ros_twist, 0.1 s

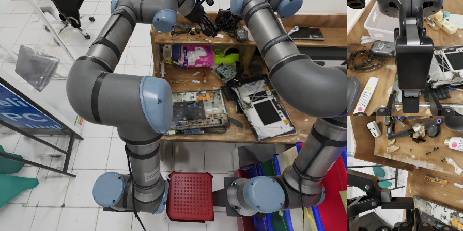R 667 -119 333, -11 70 -71, 11 -70 -71, 7. L 664 -115 340, 10 -70 -71, -99 -15 0, 49. Camera -44 33 908, 44 2 -90, 3 -100 -1

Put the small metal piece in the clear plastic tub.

right_twist: {linear: {x: 0.000, y: 0.000, z: 0.000}, angular: {x: 0.00, y: 0.00, z: 0.00}}
right_gripper: {position: 0.000}
left_twist: {linear: {x: 0.000, y: 0.000, z: 0.000}, angular: {x: 0.00, y: 0.00, z: 0.00}}
left_gripper: {position: 0.014}
